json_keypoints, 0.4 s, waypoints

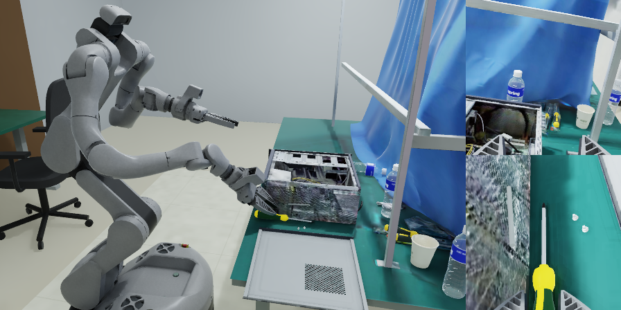R 609 -72 54, 66 29 -70, -6 -90 -43, 24. L 442 7 356, 97 -8 -25, -4 -99 16, 58. Base. Camera 662 -1264 703, -16 93 -34, 99 17 0
{"right": {"points": [530.3, -107.1, 137.3, 610.4, -52.2, 63.4, 607.9, -92.2, 44.2]}, "left": {"points": [325.7, 16.2, 385.2, 440.1, -31.6, 361.6, 443.2, 45.4, 349.5]}, "base": [0.0, 0.0, 0.000]}

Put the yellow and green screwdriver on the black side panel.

{"right": {"points": [549.4, -101.1, 127.3, 629.2, -46.9, 52.6, 626.5, -87.0, 33.8]}, "left": {"points": [326.0, 16.3, 385.1, 440.3, -32.5, 361.7, 443.5, 46.3, 349.1]}}
